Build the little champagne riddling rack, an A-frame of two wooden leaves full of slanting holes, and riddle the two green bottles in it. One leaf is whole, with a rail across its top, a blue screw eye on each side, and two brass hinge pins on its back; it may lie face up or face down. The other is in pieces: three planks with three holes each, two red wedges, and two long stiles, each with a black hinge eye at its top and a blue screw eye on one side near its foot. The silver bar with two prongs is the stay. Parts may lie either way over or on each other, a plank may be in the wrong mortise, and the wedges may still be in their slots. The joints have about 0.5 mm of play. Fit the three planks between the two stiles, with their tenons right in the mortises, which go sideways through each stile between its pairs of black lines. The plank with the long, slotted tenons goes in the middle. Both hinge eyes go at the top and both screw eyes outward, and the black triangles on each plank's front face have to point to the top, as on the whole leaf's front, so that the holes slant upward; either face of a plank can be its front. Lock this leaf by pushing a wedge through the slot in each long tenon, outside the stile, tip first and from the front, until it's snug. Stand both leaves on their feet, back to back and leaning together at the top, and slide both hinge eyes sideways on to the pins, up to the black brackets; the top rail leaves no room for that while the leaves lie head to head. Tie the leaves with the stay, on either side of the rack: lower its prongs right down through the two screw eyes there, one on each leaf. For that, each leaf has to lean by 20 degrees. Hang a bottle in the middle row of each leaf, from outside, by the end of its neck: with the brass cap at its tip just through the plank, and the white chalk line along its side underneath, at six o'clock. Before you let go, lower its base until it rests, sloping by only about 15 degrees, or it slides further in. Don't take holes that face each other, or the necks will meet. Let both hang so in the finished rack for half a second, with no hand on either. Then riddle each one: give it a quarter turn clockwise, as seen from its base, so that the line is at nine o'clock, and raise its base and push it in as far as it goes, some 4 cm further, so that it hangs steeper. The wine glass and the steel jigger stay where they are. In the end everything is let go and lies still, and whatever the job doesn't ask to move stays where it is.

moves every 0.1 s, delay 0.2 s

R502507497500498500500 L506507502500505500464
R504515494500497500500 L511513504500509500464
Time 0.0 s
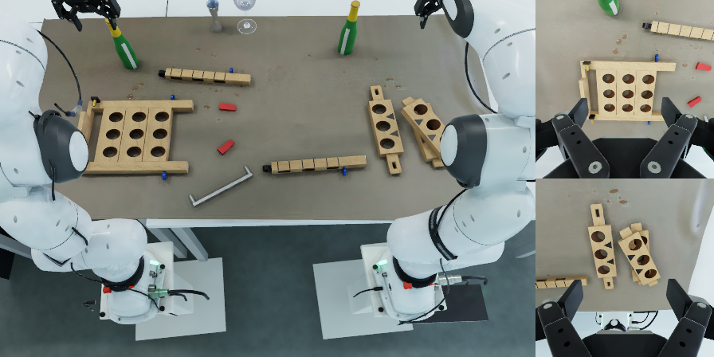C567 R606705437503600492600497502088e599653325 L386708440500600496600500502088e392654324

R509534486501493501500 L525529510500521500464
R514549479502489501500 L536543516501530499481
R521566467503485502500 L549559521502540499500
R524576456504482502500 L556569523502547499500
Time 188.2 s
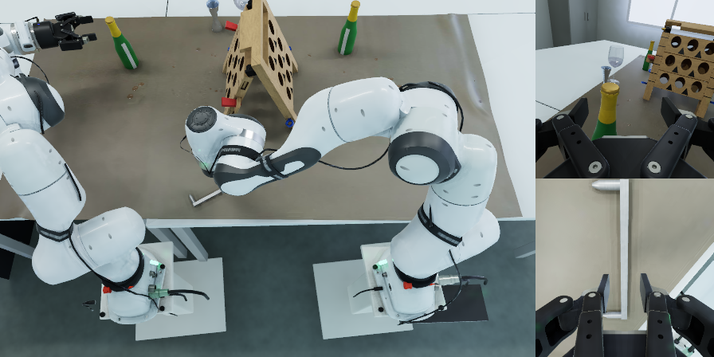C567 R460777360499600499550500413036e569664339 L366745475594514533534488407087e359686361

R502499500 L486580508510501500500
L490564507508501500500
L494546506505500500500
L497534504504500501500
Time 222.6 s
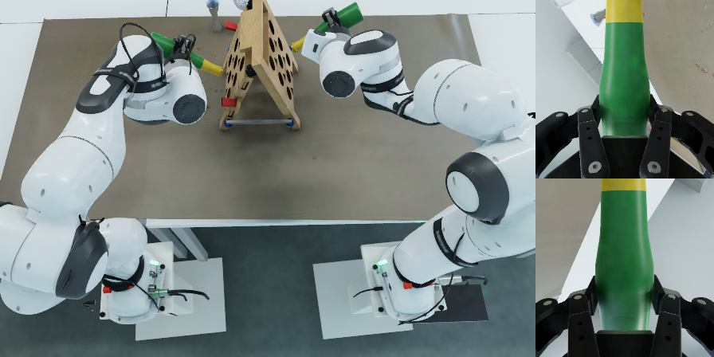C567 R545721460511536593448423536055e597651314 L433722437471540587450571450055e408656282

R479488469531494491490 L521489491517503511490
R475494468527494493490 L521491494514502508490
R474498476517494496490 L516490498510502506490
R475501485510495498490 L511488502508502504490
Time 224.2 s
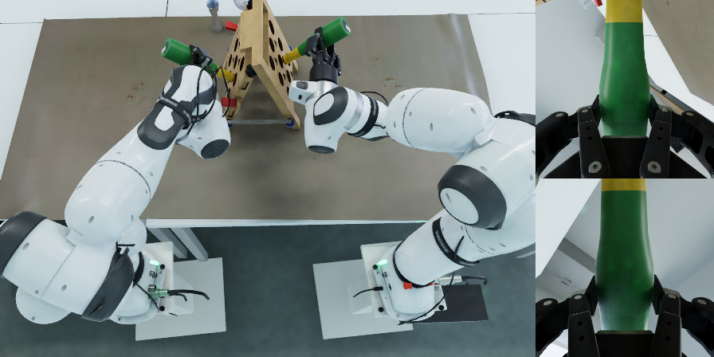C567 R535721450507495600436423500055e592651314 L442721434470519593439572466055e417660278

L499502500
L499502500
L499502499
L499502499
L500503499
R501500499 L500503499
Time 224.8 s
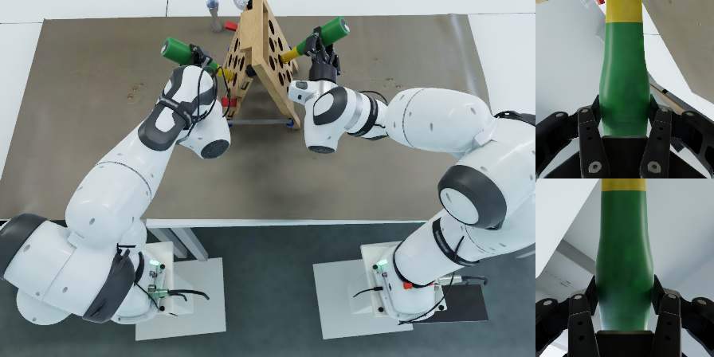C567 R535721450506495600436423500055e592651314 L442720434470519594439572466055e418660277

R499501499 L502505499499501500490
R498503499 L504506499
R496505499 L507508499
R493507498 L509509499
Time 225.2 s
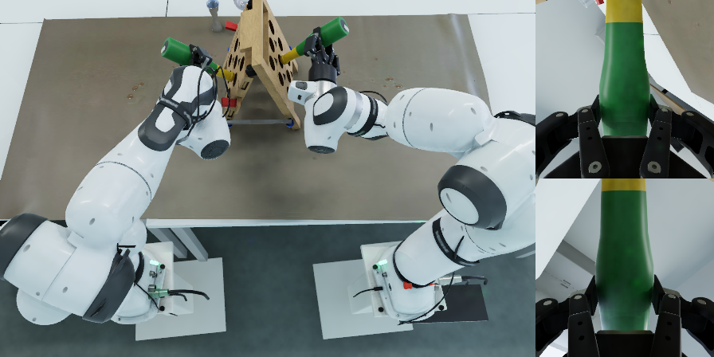C567 R535721450506495600436423500055e592651314 L441721433470519593439572466055e418660277

R490510498 L511510500
R489512499 L511511501
R489514500500501501490 L510513502499500499490
R490515501501502502490 L510515503
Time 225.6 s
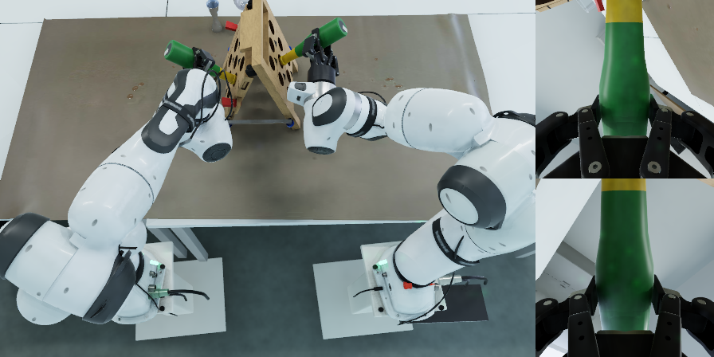C567 R533722449505496600436423500055e591652315 L444723432471519594439572467055e418661277

R490516502501502503490 L510518504499500497490
R490517501501502504490 L511520505498500496490
R491519501501502506490 L512522505498500494490
R492519501501503507490 L512522506498500493490
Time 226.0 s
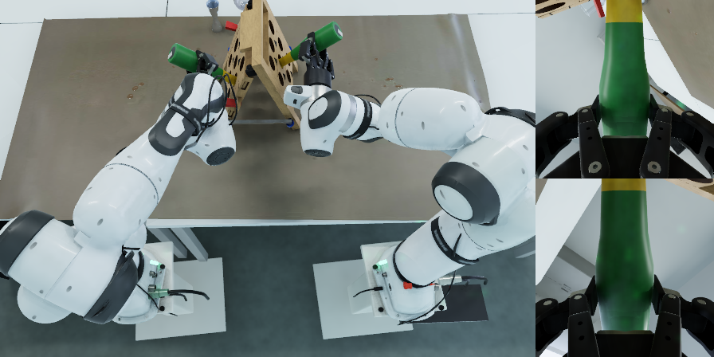C567 R530726449504496600438422499055e589652317 L446726432472518594440573468055e419660278

R492518501501503507490 L512521506498501493490
R492517501501503506490 L512519506498501493490
R494514500500503505490 L511516506498500494490
R497511500500504504490 L511512506498500495490
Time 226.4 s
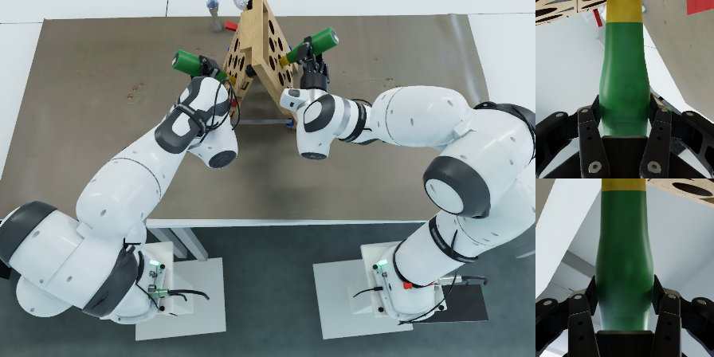C567 R528730450503496600443418499055e586653320 L447731432473521594445577467055e419660281

R499508500500504503490 L510509506499500497490
R501505499501504502490 L509507506
R502504499501504501490 L508505506
R502504499501504501490 L507504506
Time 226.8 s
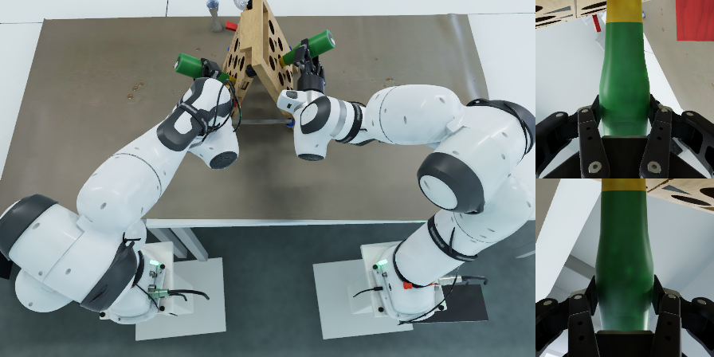C567 R526732450503496600445416499055e585653322 L448733432473521594448579467055e419659283

R502504499500504501490 L507504506
R502505498500504501490 L507504506
R502505498500504501490 L506503505
R501504499 L504503504
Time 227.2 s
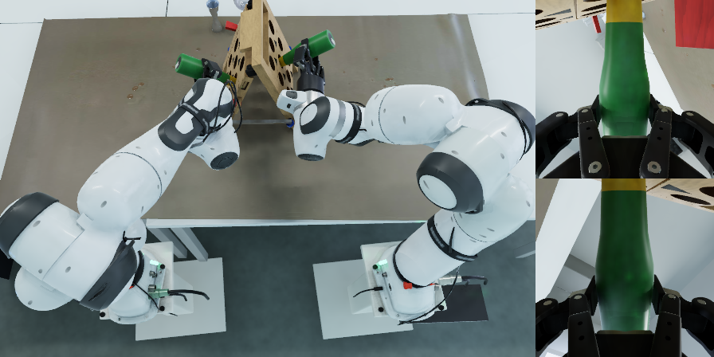C567 R527732450504496600446416499055e584654322 L449733432473521594448579467055e418658284

R501502500 L502502503
hold
R501499501
R501498500 L500498498
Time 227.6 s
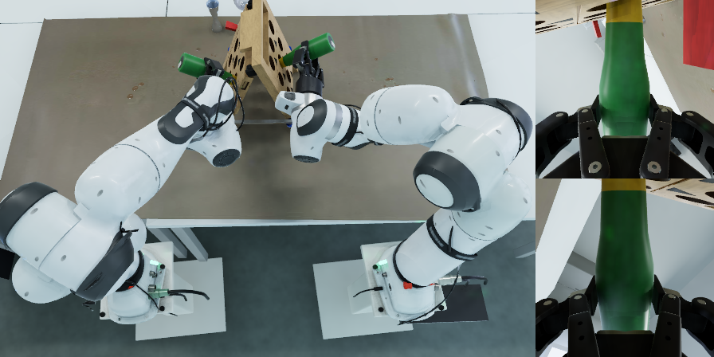C567 R527734449506496600447415500055e583654323 L450734434474523594449579466055e418657287

L500497498
L500497498
L499497498
L499498498
L499498498
L499498498
L499498498
L499498498
L499498498
L499498498
L499498498
L499499498
L499501498
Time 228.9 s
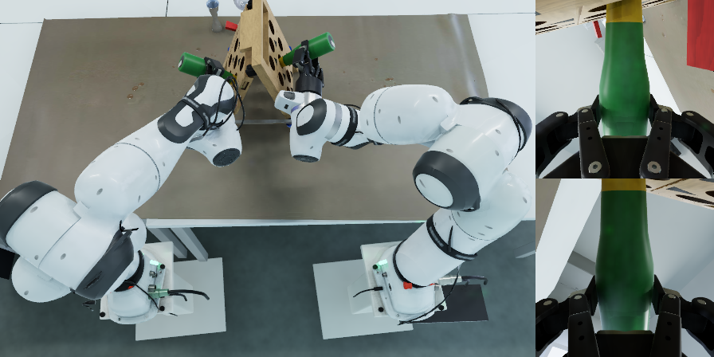C567 R527733450507496600446416500055e583654323 L450734434474523594448579467055e418657287

L499502498
L499502499
R502501500500500502490 L499503499499500497490
R503503500500500504490 L498505499499500495490
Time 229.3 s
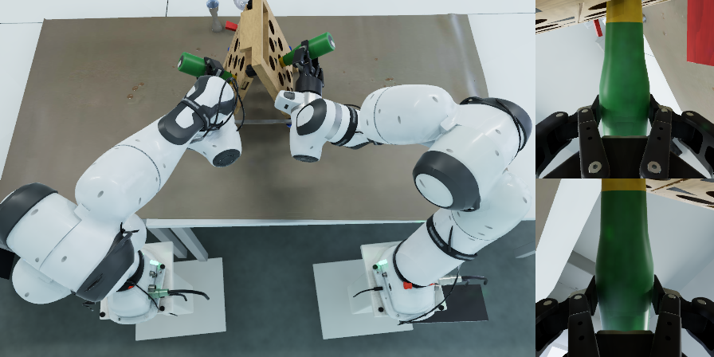C567 R527733450507496600446416500055e583654323 L450734433474522594448579467055e418658287

R506507500500500509490 L497509500499501490490
R507512500500500514490 L495512500499500485490
R509517500500500518490 L492515500500500481490
R510521501500500520490 L492517501500500479490
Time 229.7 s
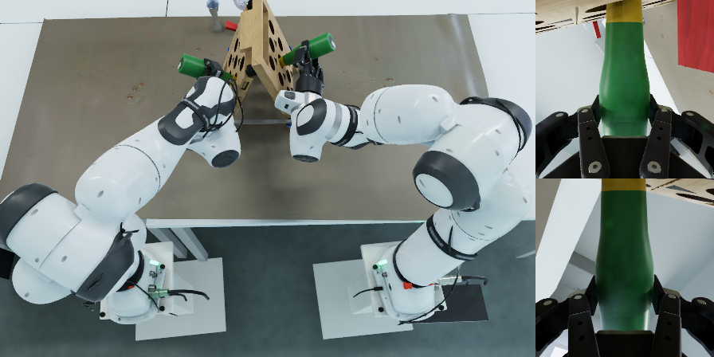C567 R527734450507496600451413500055e583654323 L450736433475524594452581467055e417658287

R509521501500500519490 L493517501499500480490
R507520502500500518490 L495516501499500482490
R505517503500499514490 L497513501498500486490
R503514503501499511490 L499512501498501488490
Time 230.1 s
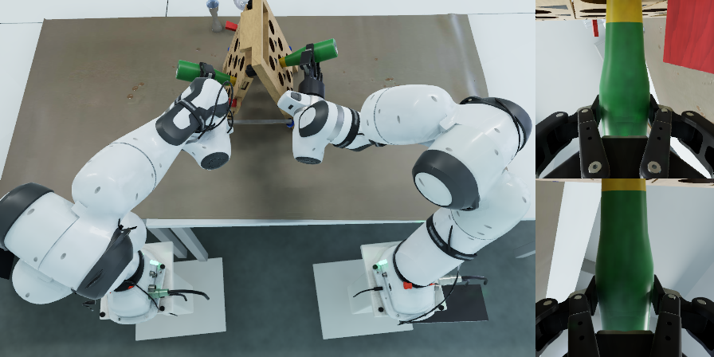C567 R530738449508498600467406501055e583654324 L447739433479527594467589468055e417657287

R502510503501499507490 L501510502498501491490
R501508503501499505490 L502508502498501494490
R500506503501499504490 L503507502498500495490
R500506503501499503490 L503507502498500496490
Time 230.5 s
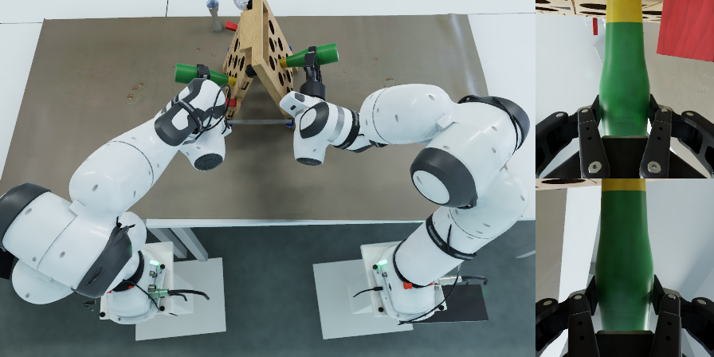C567 R530740449508499600473404502055e582655324 L446741432481527594472591468055e416657287

R500506503501499503490 L503507502498500496490
R500506503501499503490 L503507502498500496490
R500505503 L502507503498500496490
R500504503 L503506503498501497490
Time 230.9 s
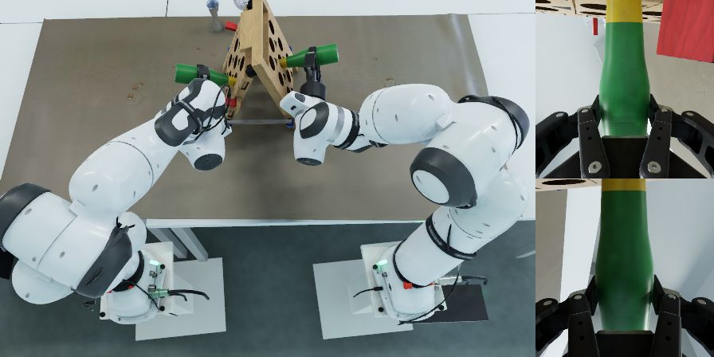C567 R531740449508500600474403502055e582655325 L446741432481528594473591468055e416657288

R499504503 L503505503
R499504503 L503503502
R499504502 L503502502
R499504502 L502502501
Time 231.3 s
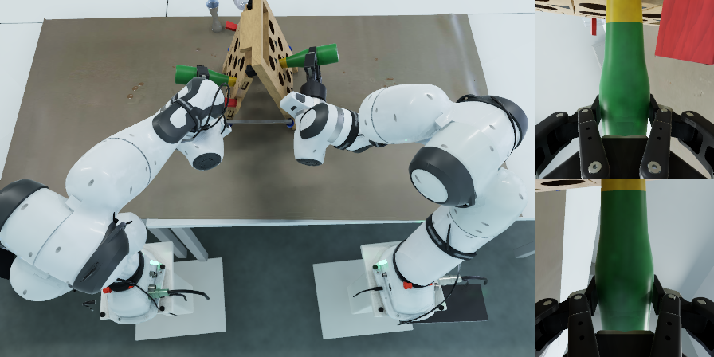C567 R531740449508498600475403500055e582655325 L446742433482529594476591467055e415656289

R499503501
R499503501
R499503501
R499503501
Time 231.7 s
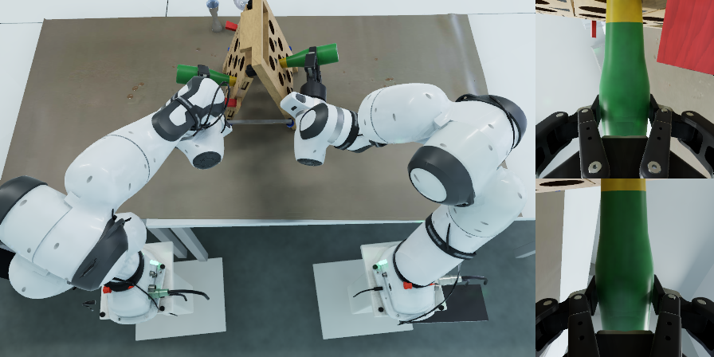C567 R531741450507498600475403500055e582655326 L447742433483530594476591467055e415656290

R500503501
R500502500
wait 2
R500501500 L500501500500500500532
R500500500 L500501500500500500532
R500500500499500500533 L500501500500500500532
R500500500499500500533 L500501500500500500527
R500500500499500500533 L500501500500500500513
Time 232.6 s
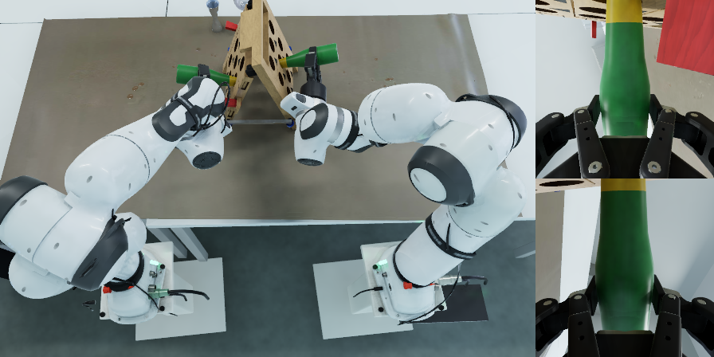C567 R531741450507498600475403500055e582655326 L447742433483529594476591467074e415656290

R500500499499500498526
R498500498500500497514
R497499498500500497500
R497499498500500497500
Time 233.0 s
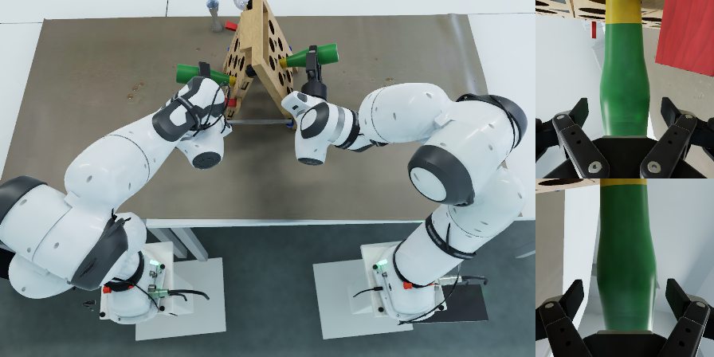C567 R531741450508498600478402500087e582655326 L447742433483530594475591467087e415656290

R497499498500500497500
R497499498
R497499498
R498499498
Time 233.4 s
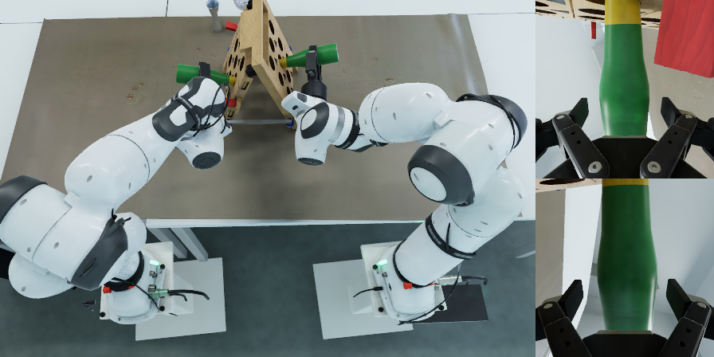C567 R531741450508498600476403500087e582655326 L447742433484530594475591467087e415656290

R498499498
hold
L499499498
L499498496
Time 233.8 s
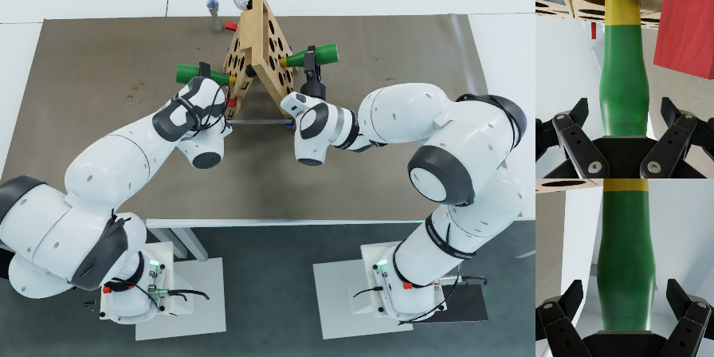C567 R530741450507498600475403500087e582655326 L447743433484530594475591467087e415656290

R502499498 L500497491
R502499496 L501495485
R501499489 L503490474
R501500483 L503485464
R502499472 L500471457499498499500
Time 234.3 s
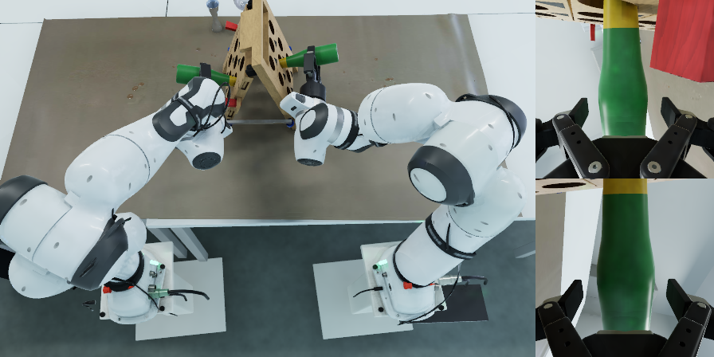C567 R530741449507498600475403500087e582655325 L448743432485531594476591466087e415657288

R504498462 L496457455498497497500
R507485456497502503500 L489446463492496493493
R509472455495502505500 L485442471486494489493
R514455463489503512492 L480453482476492483493
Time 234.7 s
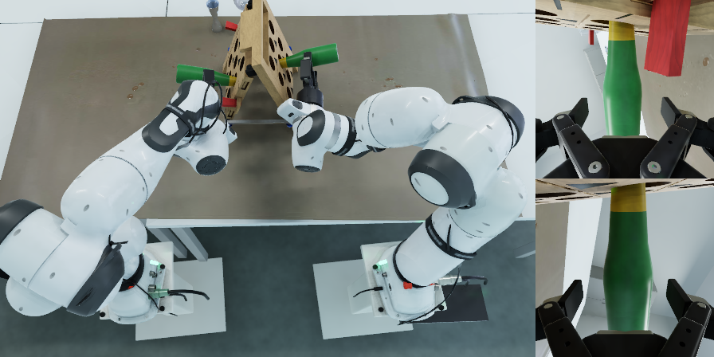C567 R527742443506499600475403501087e583654322 L451737423483538591479589459087e410658278

R518444471483504518492 L479467490467490478500
R522445482475506526493 L478488496458487476500
R524451490469509533500 L483502500452485475500
R524467497465513537500 L490512504448483477500
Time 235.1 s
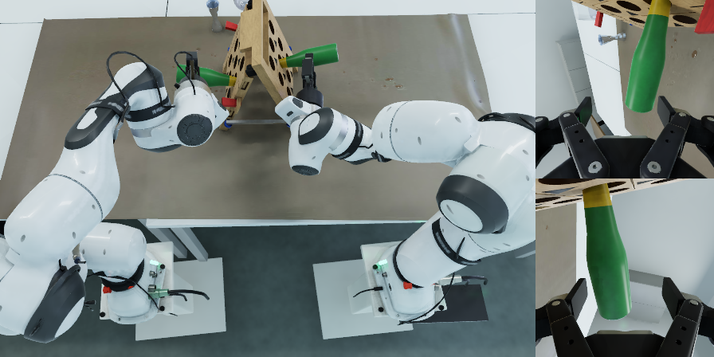C567 R528731435509516598489402517080e593651310 L442721419482563575502577436080e396658274

R517482501474511529500 L501514505462489484500
R513495504474512528500 L504512508462489485500
R509505502479510522500 L509512503473493489500
R509506503475514523500 L504508502470491484500
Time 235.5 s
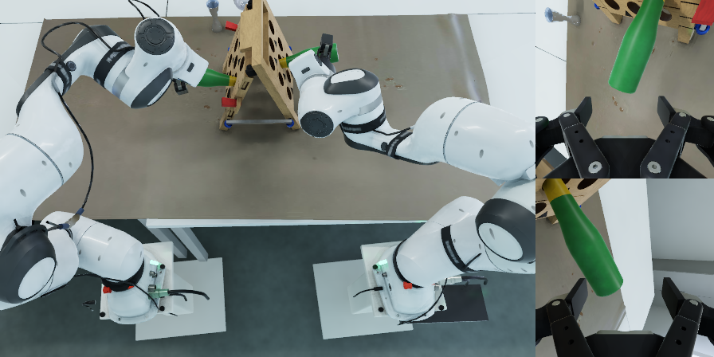C567 R534721435511549586524414546080e604651301 L436723421489591540528541413080e388654287

R507504503479513519500 L506504499479494486500
R507503504474517523500 L501502499474491481500
R505505504478515518500 L505501496481494485500
R507506505471522519500 L503500499481491475500
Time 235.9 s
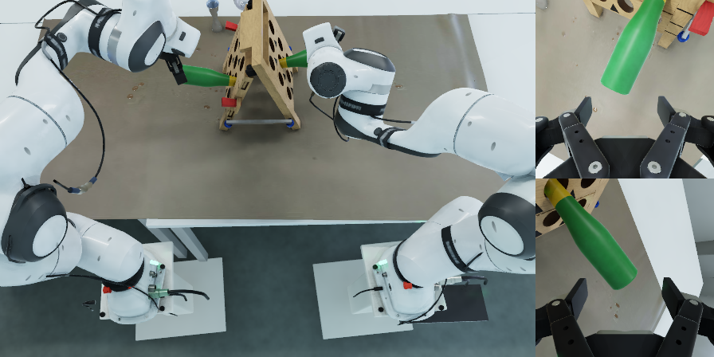C567 R537722435508571570548435559080e605651302 L434724423498599517542516411080e390652299

R508507506463529521500 L502500501481488466500
R509506508457536523500 L497500502482486455500
R507503513456540523500 L491499505485484450500
R506503517460541526500 L490497505486484447500
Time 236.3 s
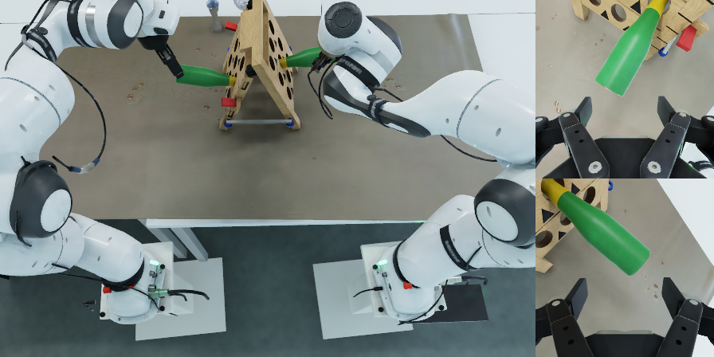C567 R541723434505592539575471559080e603651309 L432725424527596501555486418080e389652306

R505504519465542528500 L492498503485484446500
R508504520471544534500 L495504502484486447500
R511502517475547538500 L496511505484488449500
R514499513475548541500 L498520506487491456500
